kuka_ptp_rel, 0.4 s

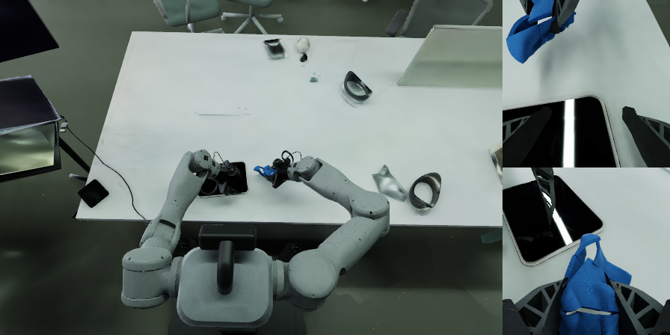R joints -12 -42 -24 -78 63 6 27, 502 -116 64, 29 63 -72, 91 -42 0, 35. L joints 61 -78 -66 -71 29 13 -81, 453 -1 46, 1 -64 -77, -100 3 -3, 81. Camera -97 -49 1252, 47 0 -88, 3 -100 1

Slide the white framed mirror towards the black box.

R: PTP_REL {A1 0.32, A2 3.45, A3 -0.89, A4 -0.27, A5 -1.26, A6 -2.14, A7 2.26}
R: GRIP(19.9)
L: PTP_REL {A1 -12.67, A2 -9.25, A3 8.16, A4 24.67, A5 1.46, A6 -11.67, A7 1.22}
L: GRIP(82.2)
